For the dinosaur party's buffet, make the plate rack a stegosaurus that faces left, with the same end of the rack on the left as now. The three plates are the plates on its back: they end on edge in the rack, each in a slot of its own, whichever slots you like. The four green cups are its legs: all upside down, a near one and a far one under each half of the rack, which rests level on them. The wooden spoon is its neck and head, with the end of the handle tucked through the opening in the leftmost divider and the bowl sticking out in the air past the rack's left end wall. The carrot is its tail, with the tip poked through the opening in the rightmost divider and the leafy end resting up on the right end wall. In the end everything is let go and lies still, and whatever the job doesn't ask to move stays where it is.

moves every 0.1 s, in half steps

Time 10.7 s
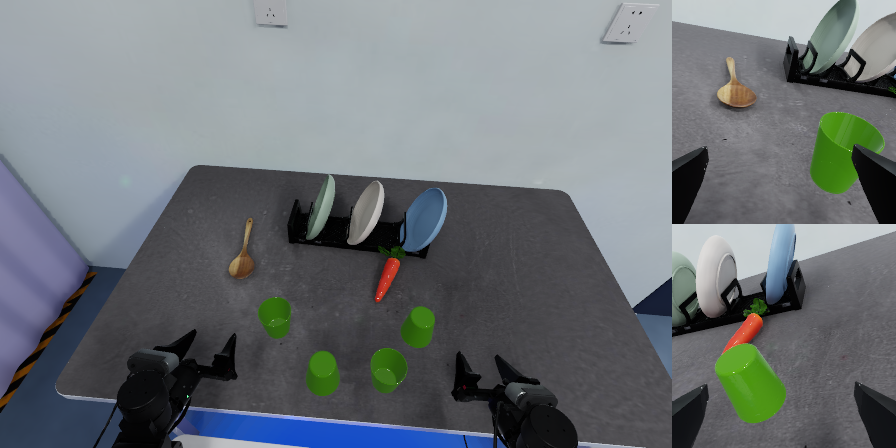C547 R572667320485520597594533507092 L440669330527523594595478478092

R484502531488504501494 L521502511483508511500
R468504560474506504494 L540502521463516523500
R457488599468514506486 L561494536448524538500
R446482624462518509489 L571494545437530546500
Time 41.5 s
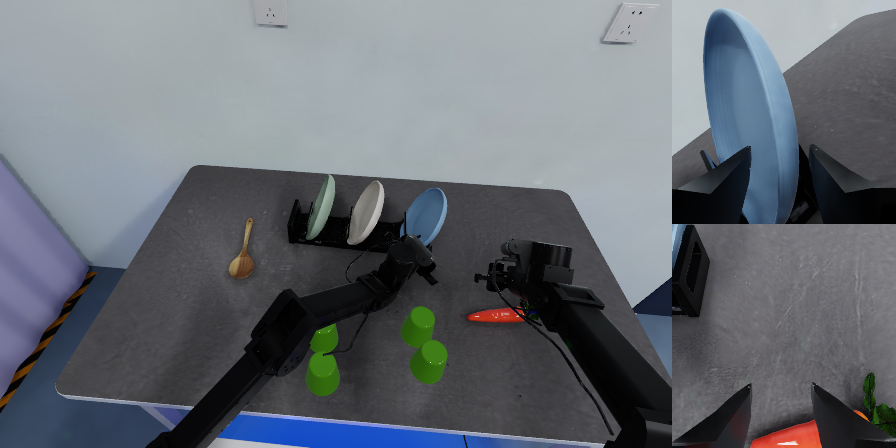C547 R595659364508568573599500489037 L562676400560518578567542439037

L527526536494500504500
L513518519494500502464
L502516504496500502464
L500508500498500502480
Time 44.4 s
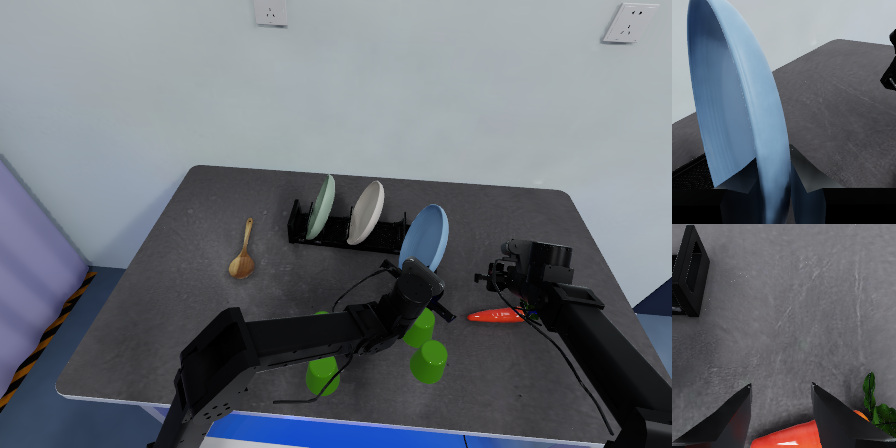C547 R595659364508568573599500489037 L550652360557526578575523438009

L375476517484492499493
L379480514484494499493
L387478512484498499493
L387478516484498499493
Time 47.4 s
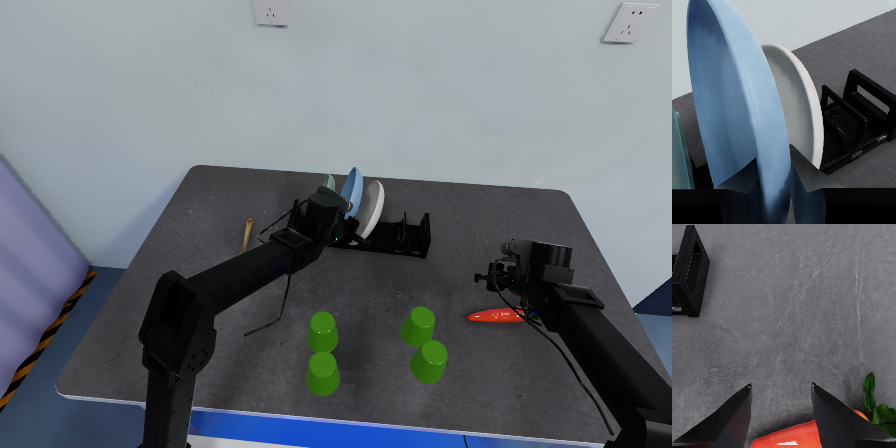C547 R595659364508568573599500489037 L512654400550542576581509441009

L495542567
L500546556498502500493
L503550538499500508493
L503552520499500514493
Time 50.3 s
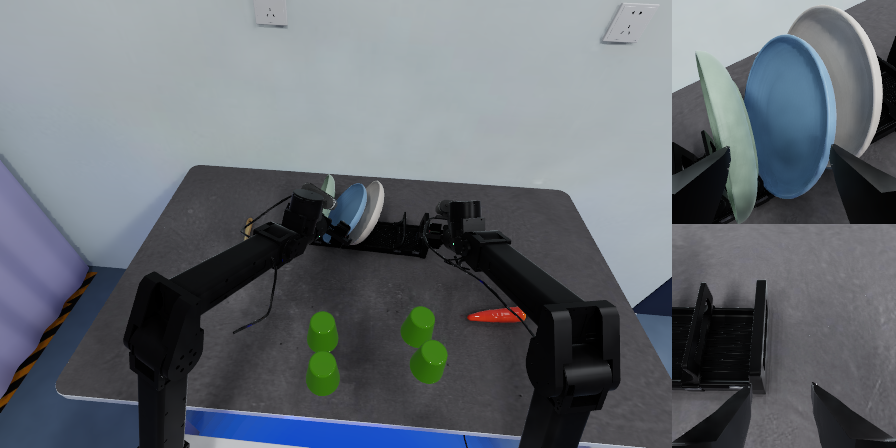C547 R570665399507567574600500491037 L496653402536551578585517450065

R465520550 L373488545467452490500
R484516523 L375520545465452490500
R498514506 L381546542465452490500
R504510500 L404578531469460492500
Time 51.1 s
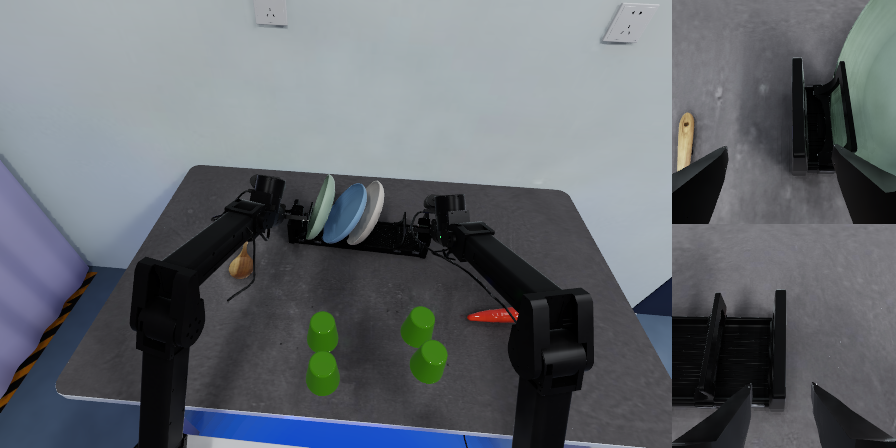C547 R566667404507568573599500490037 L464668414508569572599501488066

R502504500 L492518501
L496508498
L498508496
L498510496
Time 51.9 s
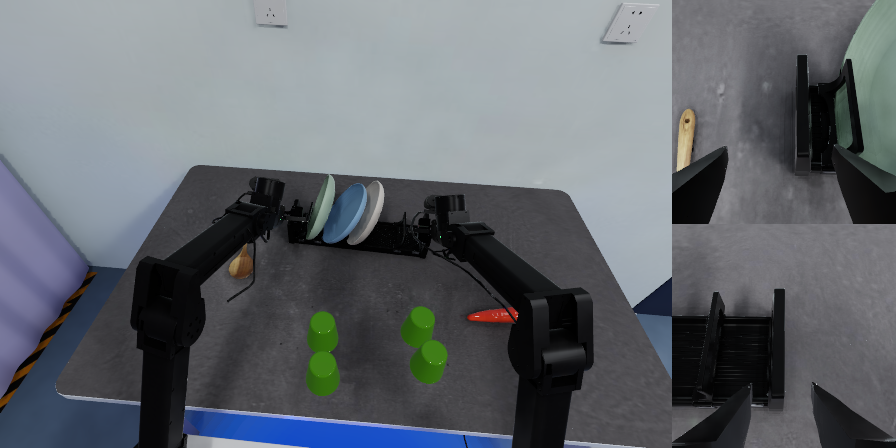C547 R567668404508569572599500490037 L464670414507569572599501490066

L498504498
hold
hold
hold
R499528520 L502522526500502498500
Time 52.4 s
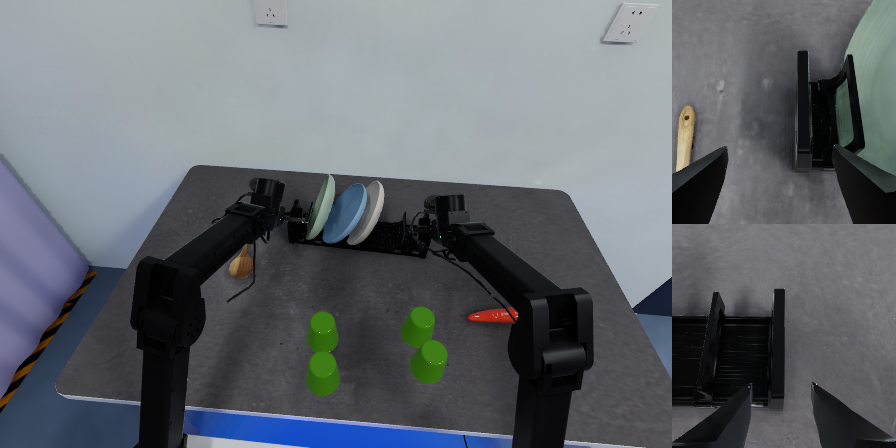C547 R567668405508568572599500490037 L464671415507569572599501490066

R501554538500504500500 L503546550
R503566550 L506560560
R504556556 L508556562
R506538556 L510538555
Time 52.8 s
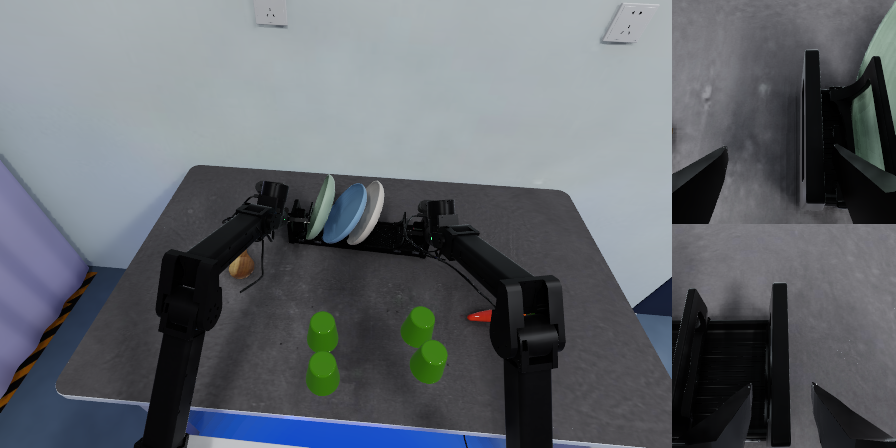C547 R567681414509569571599499488037 L464682425507570571600500490066

R505532548 L507532548
R502518526 L514518527502504500484
R497504508 L519508507500504500484
R494494504 L524498500500504500476
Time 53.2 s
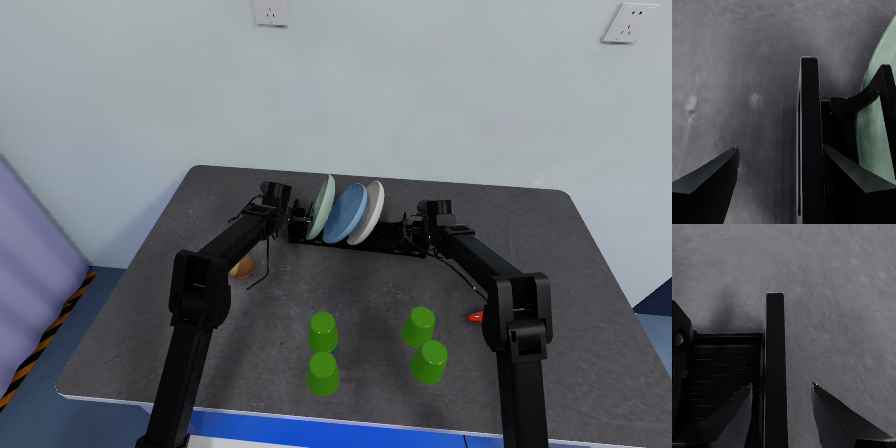C547 R568685418510569572599499487037 L466686429508570571599499489052

R496496504 L524496500502502500483
R496498502 L520500499500500502480
R494500500 L514502499500500502487
R496500500500498500463 L508502499500500500472
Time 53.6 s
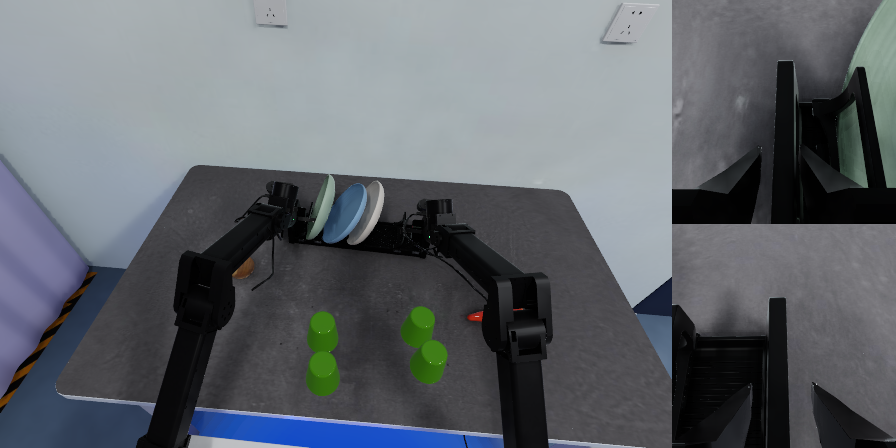C547 R568684418509569572599500487030 L470686429508570571599500488019

R498500500502500500463 L502500500500500500477
R500500500500500500479 L498500502500500500488
R504500500500502498489 L498500502500500500488
R504500500500500498488 L498500502500500500488
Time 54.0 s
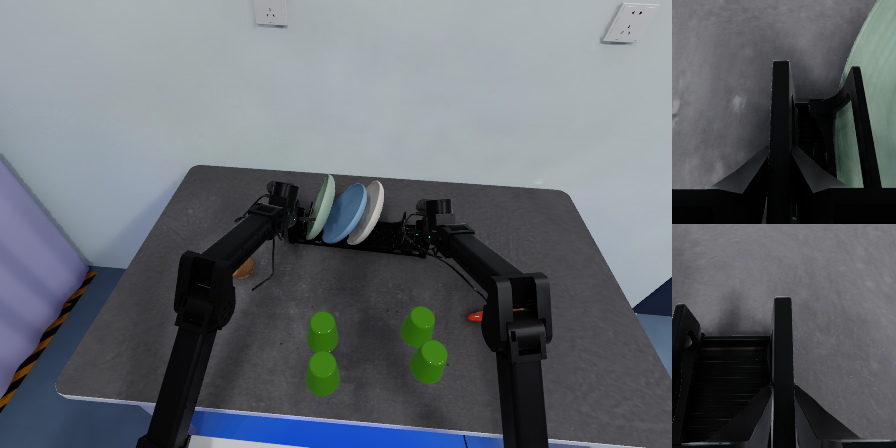C547 R567684418508569572599500488013 L470686429509570571599500488013

R504500500500500498488
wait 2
R502486500 L498486502
R502472500 L498470502
R503460488 L499460486
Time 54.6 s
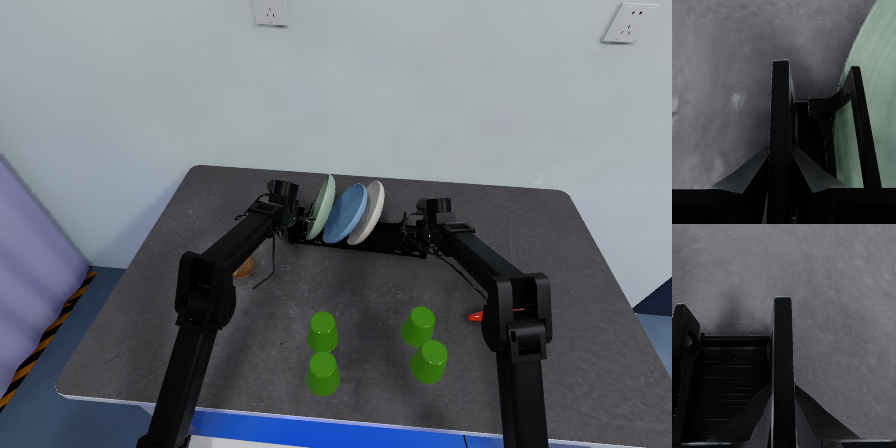C547 R567684417509570571599500488013 L470685428509572569599500487013

R503448480 L498448474504496500490
R503438462506498500490 L499438450506494500490
R505432452510496499490 L498428436510492501490
R504426442512494501490 L499420424514490501490
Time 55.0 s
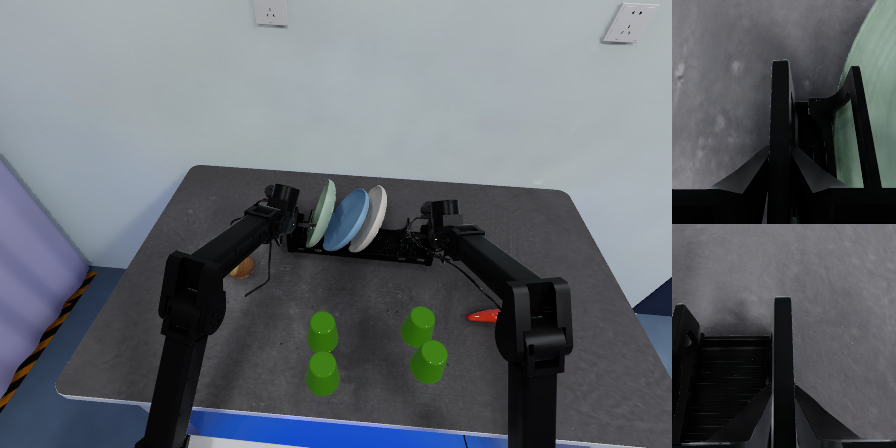C547 R568679407508573568599499490013 L471681415508575566599499489013

R506422435514494501490 L500416416516490501490
R505422429514494501490 L500416410514490501490
R503424430512494501490 L498418408514490501490
R501426430512492501490 L497422404514490501490
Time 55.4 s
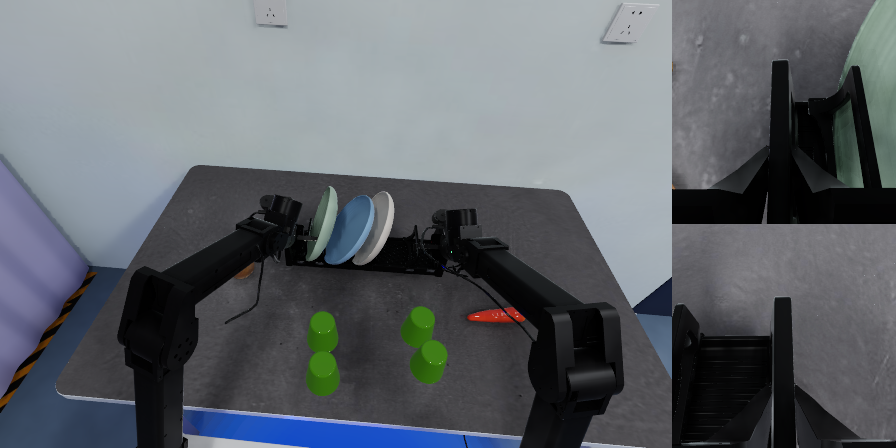C547 R570669391505572569600499494013 L472671396506573568600499492013

R501430426510492501490 L497424402512490501490
R503438422510494501490 L499432400510490501490
R501442420508494501490 L499438396510488501490
R501452420508492501490 L499450392510488501490
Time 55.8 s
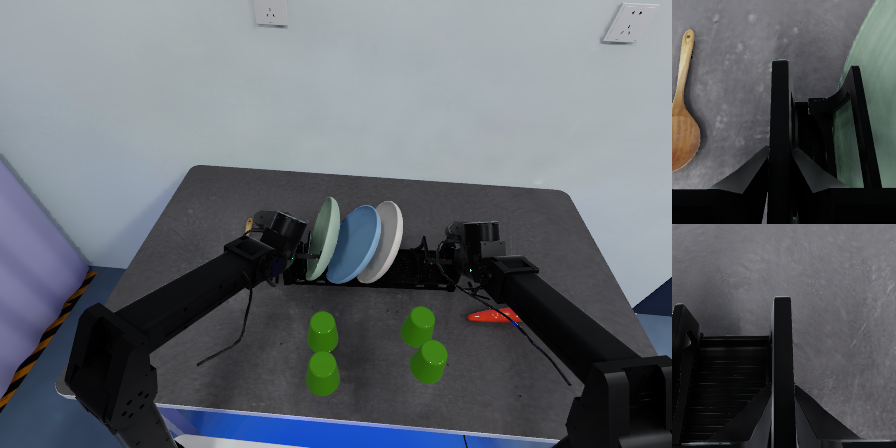C547 R571661374502571570600499497013 L473662375502573569600500497013

R502460418508492501490 L497458390510488501490
R500472416508492501490 L496468388510488501490
R500478416508490501490 L496474386510488501490
R498480416508490501490 L496478386510488501490
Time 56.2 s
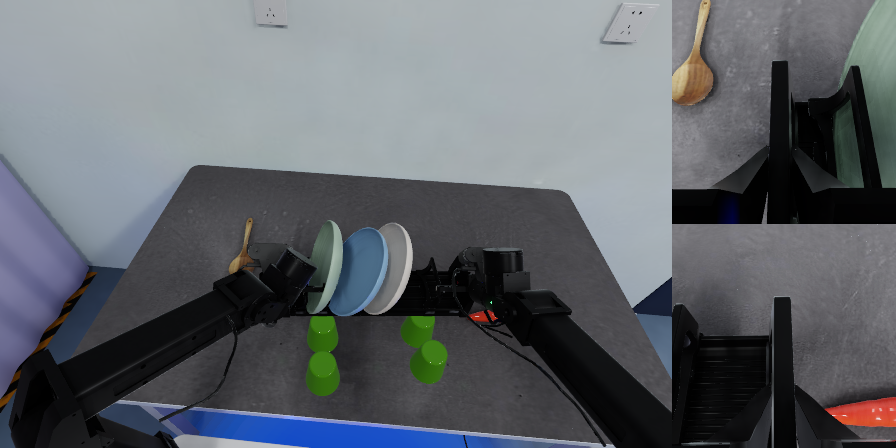C547 R572659355499571571600499502013 L474660352499572569600501501013

R498480418508490501490 L496478388510488501490
R497482426508492503490 L495482400510488501490
R494484434508492503490 L494486410508488501490
R493492452508492503490 L493492432508490501490
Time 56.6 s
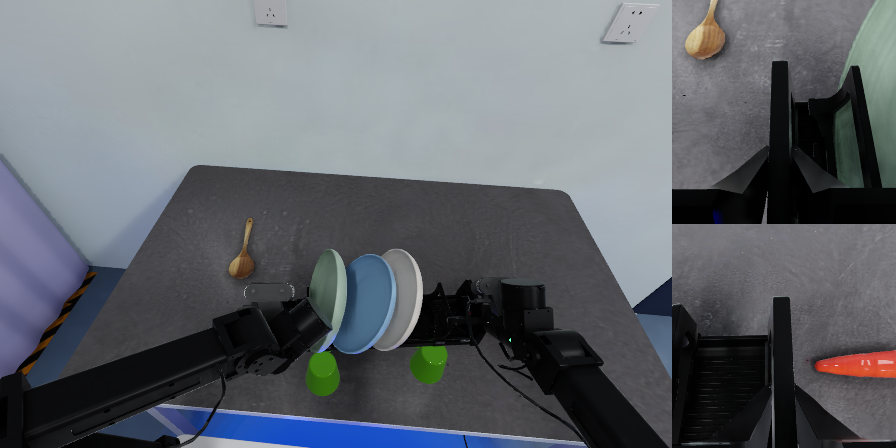C547 R574659340497571570600499505013 L475660332495572570600502506013

R492494464508492503490 L491496451510492501490
R489504485510494503490 L490506475510492499490
R488512499510494503490 L487512493512494501490
R489508509510496503490 L488512505512496501490
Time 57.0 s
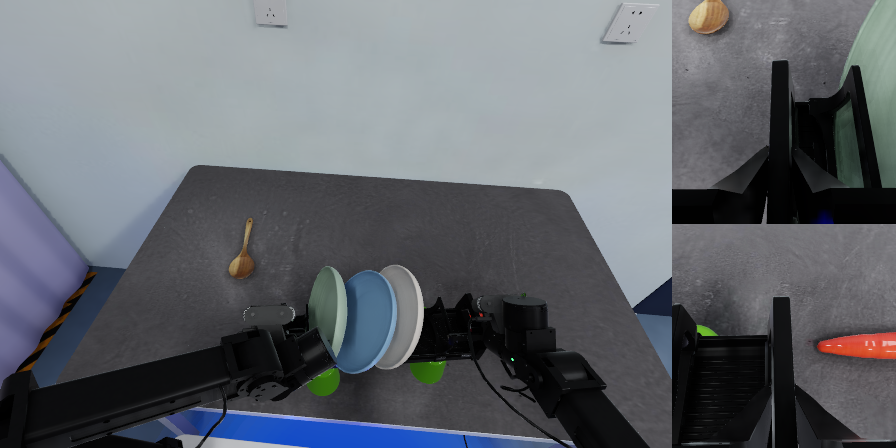C547 R574663336496570571600498507013 L475664326493571570600501508013

R491504509510496505490 L491508509512496501490
R490502505506496506490 L490500507508498501490
R490500501504496506490 L490498503
R490500499500496504490 L492500501
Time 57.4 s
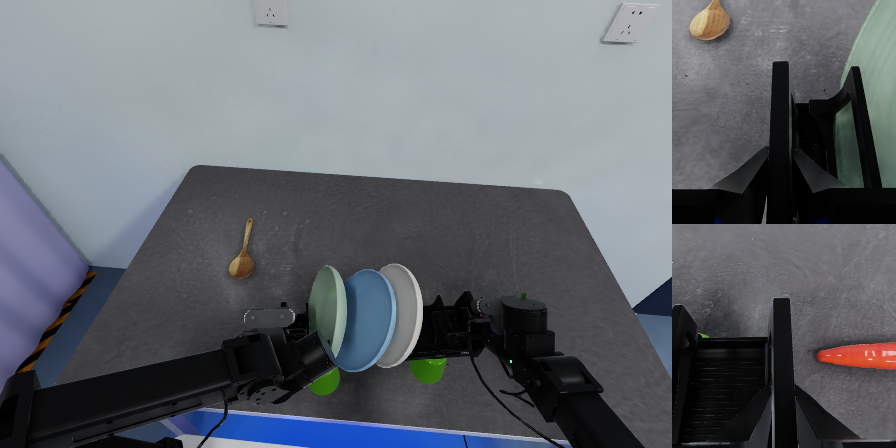C547 R574663337496567574600498507013 L475665327493569572600501508013

R490500497 L492500499
R490500497 L492498499
R490500497 L490500501
R492500497 L490500501
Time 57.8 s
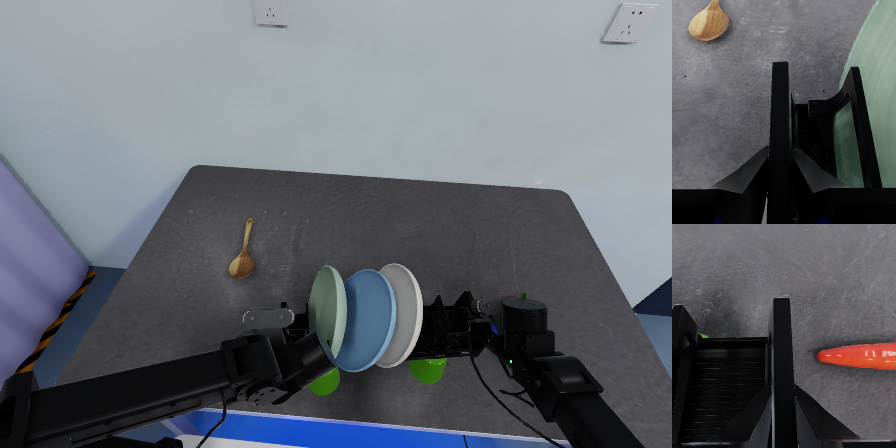C547 R574663337496567574600498507013 L475665327494569573600500508013

R492500497 L492500499
R492502497 L494498498
R492502499 L494498500
R494500498 L494500500
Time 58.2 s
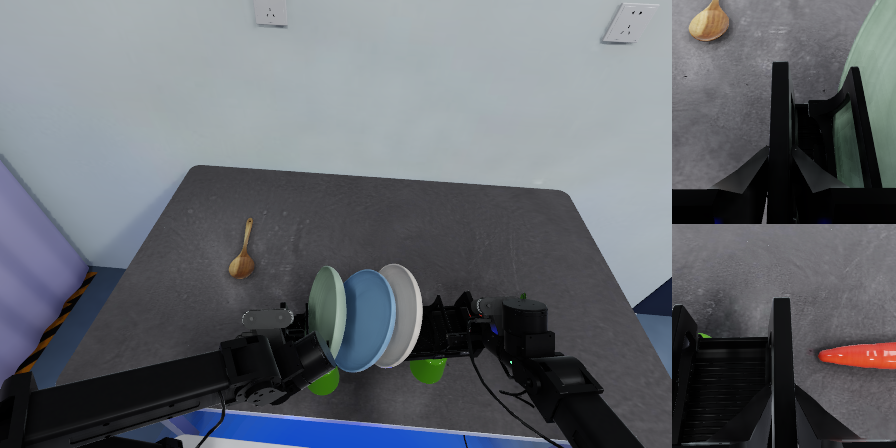C547 R573663337496567574600498508013 L475665327494568573600500508013

R494500498 L496498500
R494502498
R496502500
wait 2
R498498500500500502524 L498496502502500502514
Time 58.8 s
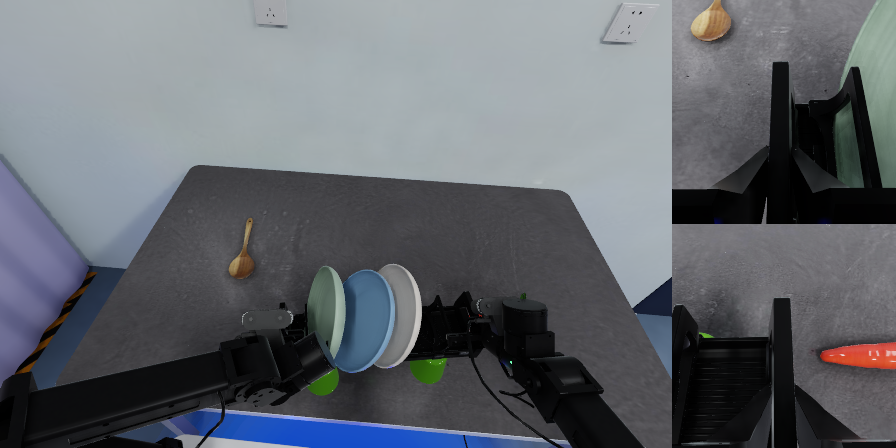C547 R572663337494568574600500508016 L475665327493568573600501509014

R498494500500500502524 L500494502502500502511
R505480484502502498518 L498494500500500500519
R520462471503506492500 L502498496498502496511
R527440452502510494500 L500500494496504494522
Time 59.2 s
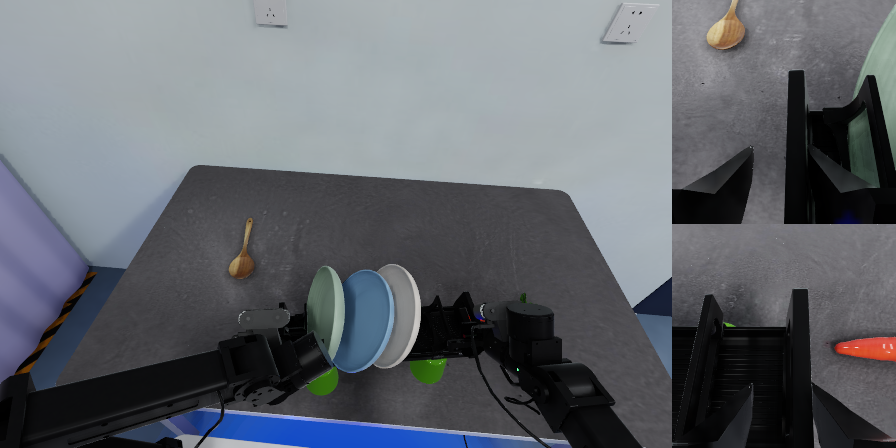C547 R570661333489568573599503512036 L472664327489566574599505511034

R528428440500512494500 L496502494495504492517
R535436460483530509506 L494504494496504494524
R545448487467548522506 L497506492495506492517
R549460507460558531508 L506486472494506494508
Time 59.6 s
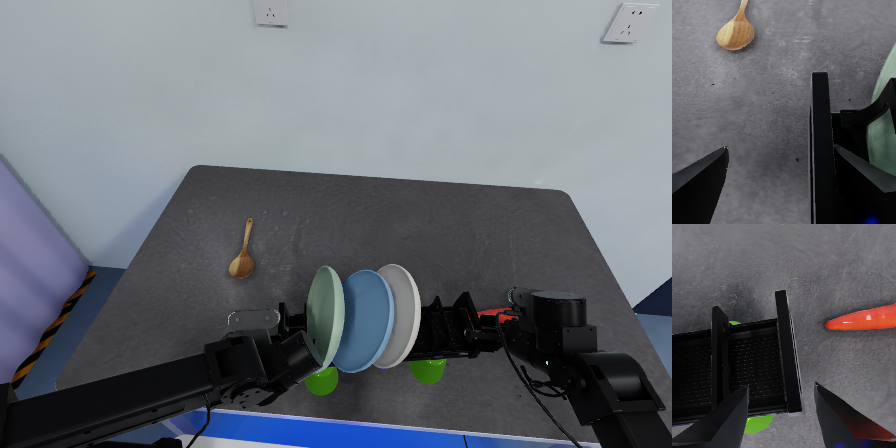C547 R573647326491576564598517494043 L468663327489566574599504511066

R547464511458560531506 L517466451493506492500
R545464511458560533508 L509452455493504492500
R543464509458560533506 L496448470493500492500
R547474513456558531509 L478476532490502495488
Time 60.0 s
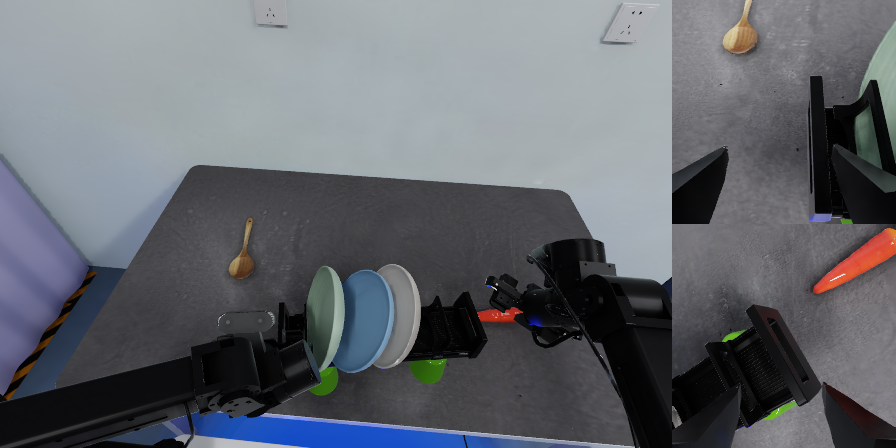C547 R579640330487589544582535454053 L467654322489567574599503511063

R551486515456558531507 L464508585488504495488
R564520524458554529500 L469524610487510493485
R574548533460550525500 L482524614489516493490
R579572539467540518500 L484524617489518491486
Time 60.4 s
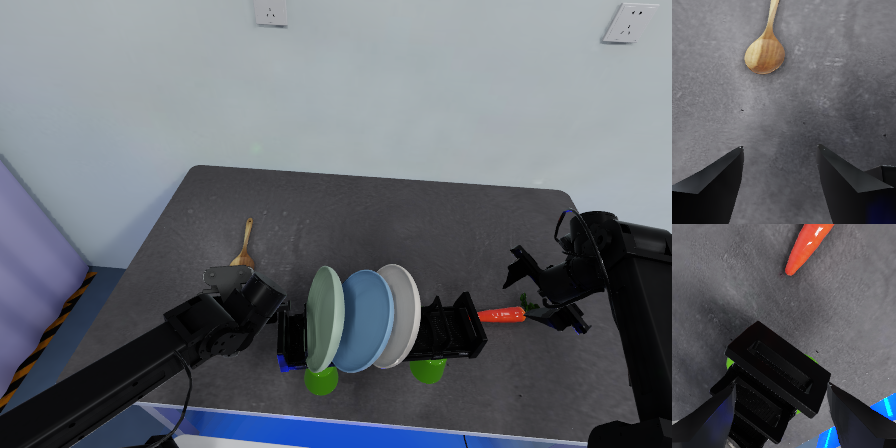C547 R588646336475594524552534422058 L454659343486572568599505516044

R577580537473532514500 L484524619491518491491
R577580541477528512500 L486526621495516490494
R579584543479528509500 L488530623497516488500
R577584541479526509500 L488538621497516488500
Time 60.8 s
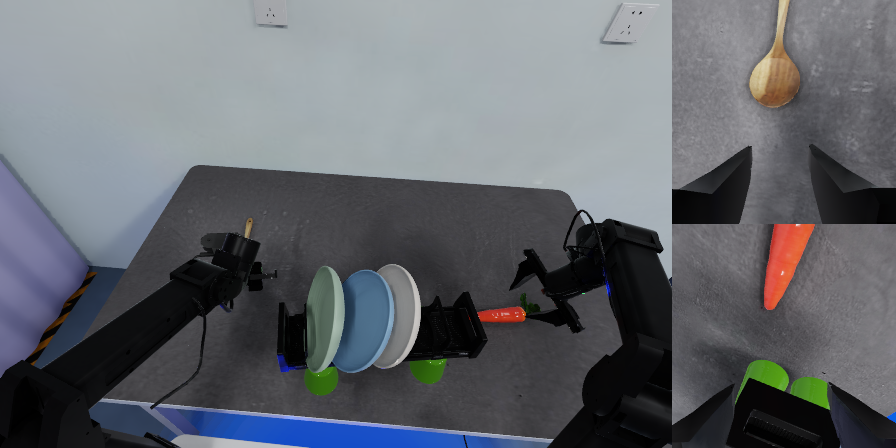C547 R599662345464592516531527409058 L445667364487577562599505514036

R577584541477526510500 L488542621499516488500
R573578535476524508500 L488544621501514490500
R568574529476522508500 L486544621501514490500
R555558516480518505500 L488542617501514490500
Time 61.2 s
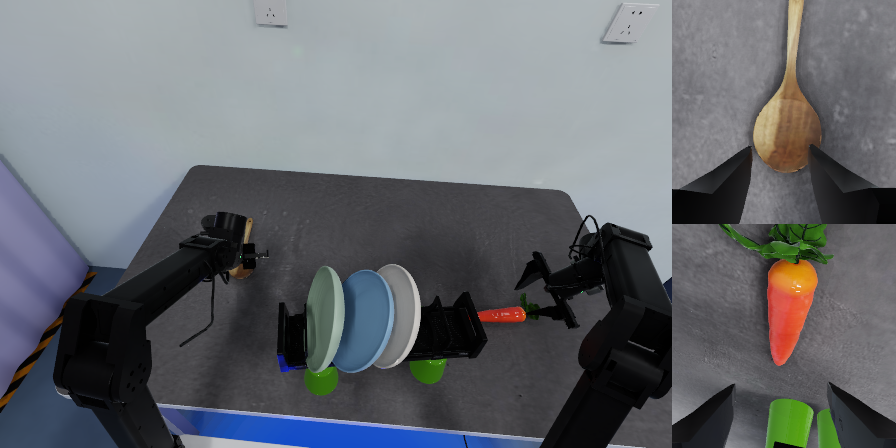C547 R609676354456589512513519403058 L437679385489580558599505513036

R545546507482512501500 L488540611501512490500
R530524498488506497500 L498530590501512490500
R521514491491500493500 L505522572503512490500
R519508487491498493500 L517508543503512490500
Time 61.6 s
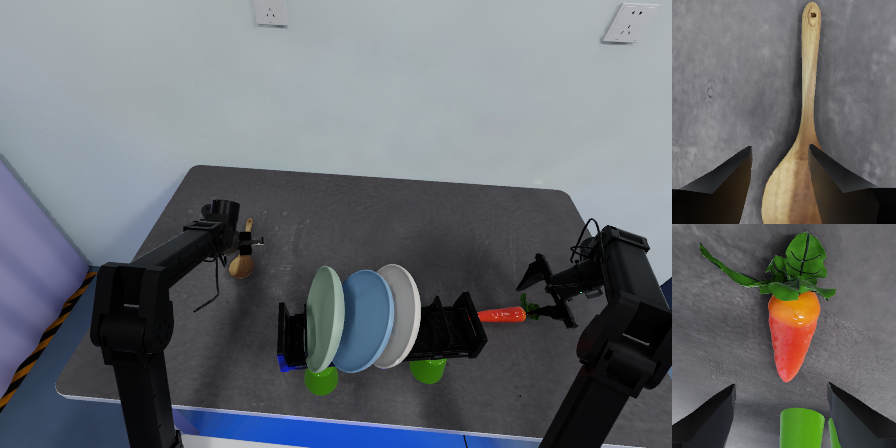C547 R612679356453588511508516402058 L432685399490582557599504512036

R519510487491498491500 L521500521503512490500
R517512485493498490500 L527494512505512490500
R519512485493498490500 L525494514505510492500
R515508489493498492500 L525494514505510492500
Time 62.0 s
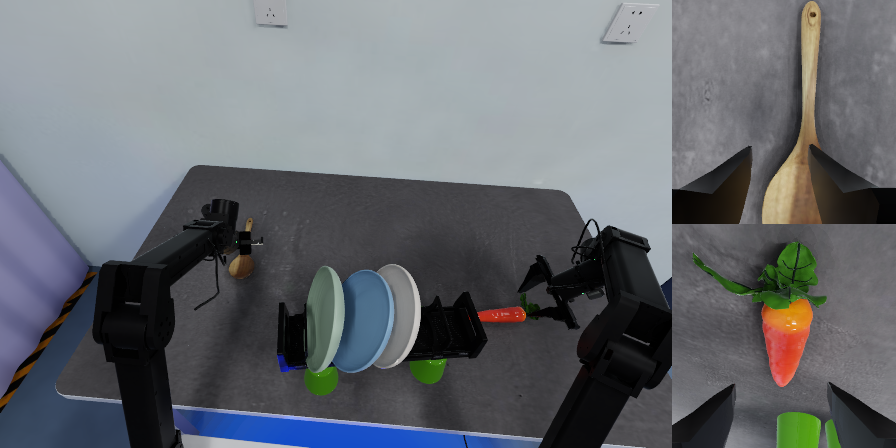C547 R613680355455589509508514401058 L431686400491582556599504511036

R510504493496498494500 L525494512505510492500
R504502496 L521494511506508494500
L513496507504504496500
L506500504
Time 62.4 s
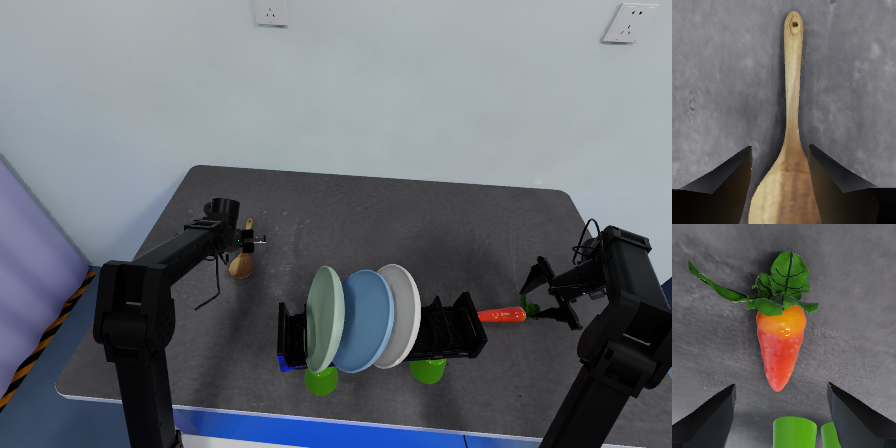C547 R614680354456590507509512401058 L434685401495581559600500508036

hold
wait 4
R488524503500504500500 L503522516
R478550505 L506542532
R473560510502504500500 L505554540
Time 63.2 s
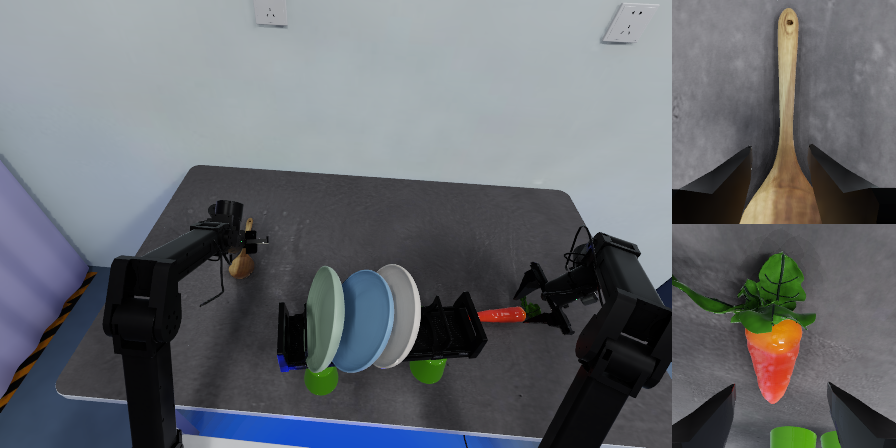C547 R611687354456590506508511401058 L435691405496581558600500507036

R473558514504504500500 L503552542
R477546514504504500500 L499540538
R481538513 L496532530
R491520509504504500460 L495516518500500500465
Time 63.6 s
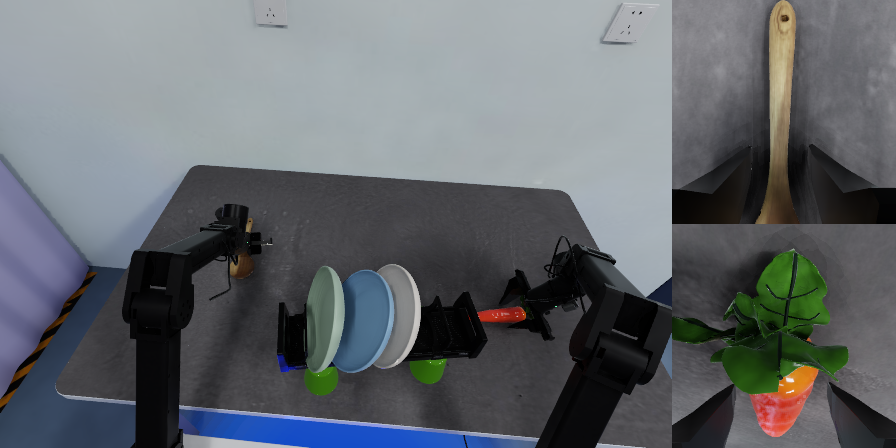C547 R607695355457590507508512401051 L436699411496581558600500507028

R496508504502502500460 L497504508500500500465
R500500502502502500471 L496502500500500500481
R500498502502502500482 L496502498500500500490
R500500502500502500483 L496502498500500500490
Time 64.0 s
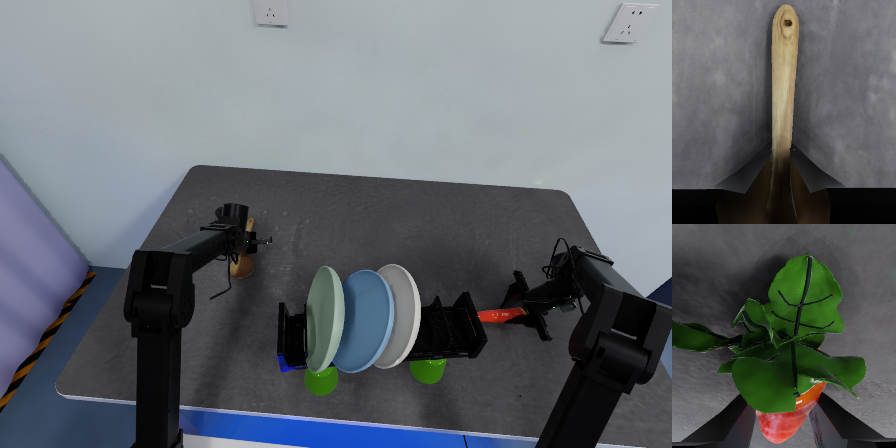C547 R607696356457590508507512401031 L435699412496581559600499507011

R500498502500502500484 L496502498498500502490
R500498500500500500484
hold
hold
R498470498502500500490 L499472490498504502490
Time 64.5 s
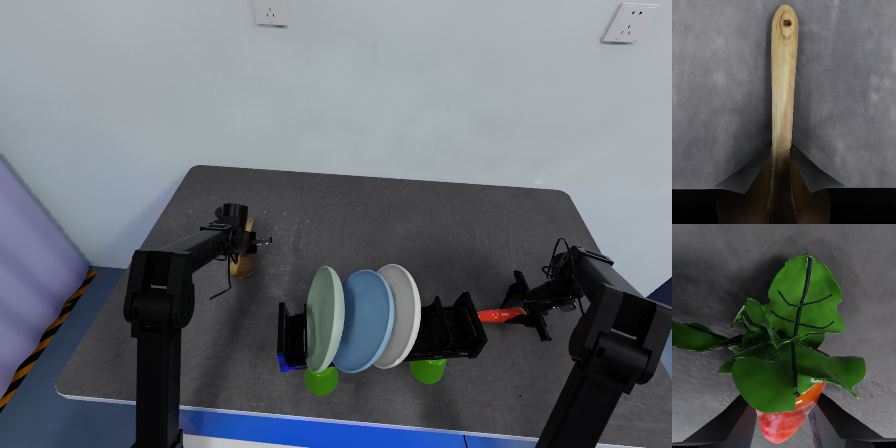C547 R607695356457590508507512401030 L435699412496581558600500506011

R498440498502500498490 L501442482498508504490
R489400489507498487490 L504418442497530514490
R480382475511496479490 L510406411498552524491
R474374468510494473490 L514414389496564530490
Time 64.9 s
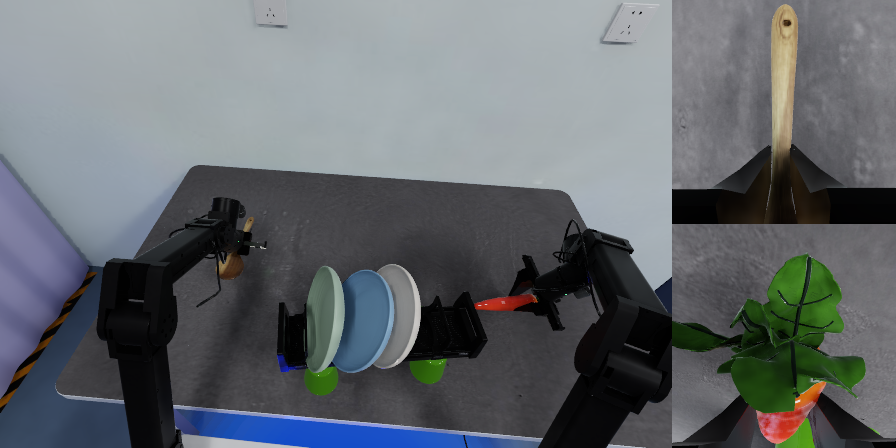C547 R604675354466593514510519402030 L435685399499583556598511485011

R474378466510494471490 L516422381494568532490
R473382460512494465490 L518424379492570533490
R471380458517492461490 L520422378492572531490
R463394450521490452490 L518424377490572531490
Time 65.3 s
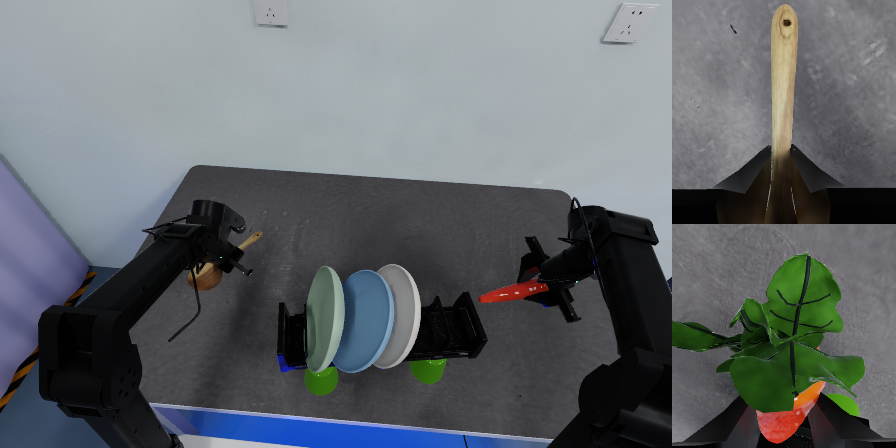C547 R598652346487596523522526406030 L436669377506586551579527445011

R456408447522490446490 L517428373490572533490
R451442459517494451490 L517428371490572533490
R452470475513498459490 L517430371490572531490
R455496489508502471490 L517428371490572531490
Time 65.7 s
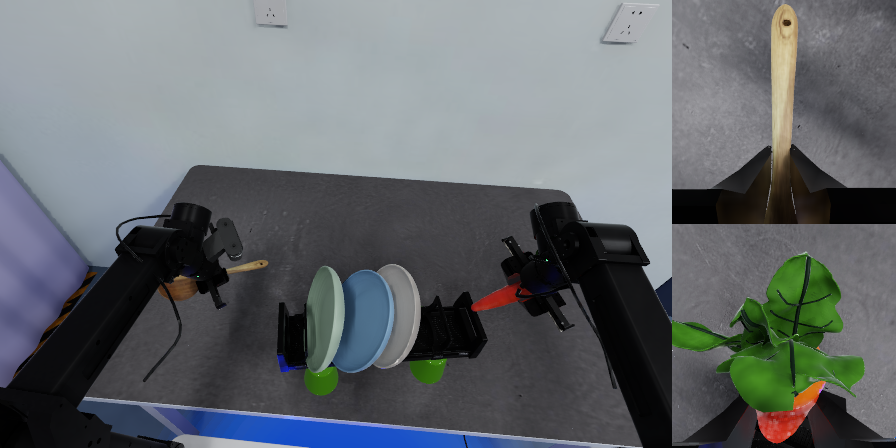C547 R587641338510594532535527410030 L438656356507590543545535418011

R456502497506504478490 L517422371490572531491
R476502502505506488490 L515426373490568531490
R498500502504506494490 L514432375490564531491
R508498503504504496490 L532452404490550529491
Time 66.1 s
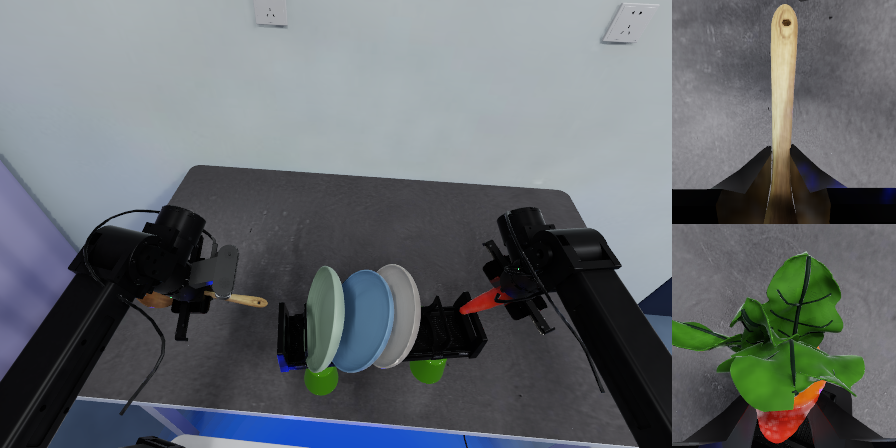C547 R581642338518592534537526411030 L442640332505594534493534406011

R506498504 L548468433492534527491
R504496504 L556490468496516522491
R504496504 L555500488497502516491
R504498502 L532500496499494508491
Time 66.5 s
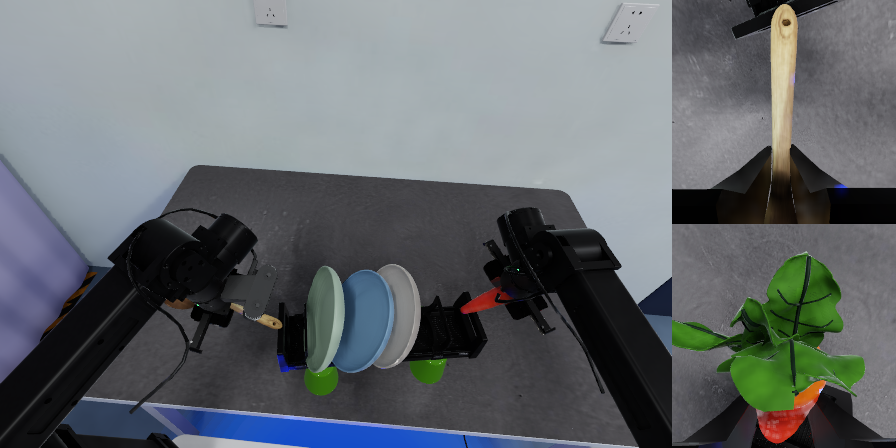C547 R581642338519592534537526411030 L452637327496595531476529407011

L508498495500494500491
L498494494
L500494494
L500496494
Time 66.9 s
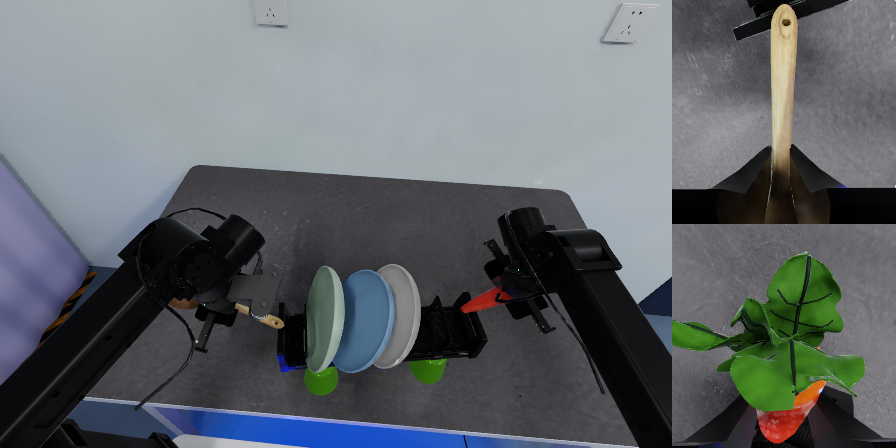C547 R582641338520592535536526411030 L453638328494595531477529407011

L500496494
L500496496
hold
hold
